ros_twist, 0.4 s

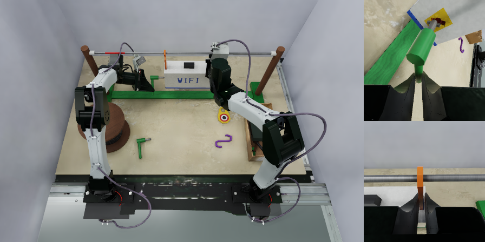R 500 -125 247, 99 -1 -14, 0 -100 0, 6. L 469 151 97, 15 -91 -38, -68 -38 62, 11. Camera -171 11 957, 48 -1 -88, 0 -100 1

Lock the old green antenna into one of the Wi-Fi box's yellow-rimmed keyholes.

right_twist: {linear: {x: 0.000, y: 0.000, z: 0.000}, angular: {x: 0.00, y: 0.00, z: 0.00}}
right_gripper: {position: 0.000}
left_twist: {linear: {x: -0.002, y: -0.029, z: -0.004}, angular: {x: 0.00, y: 0.02, z: -0.02}}
left_gripper: {position: 0.000}
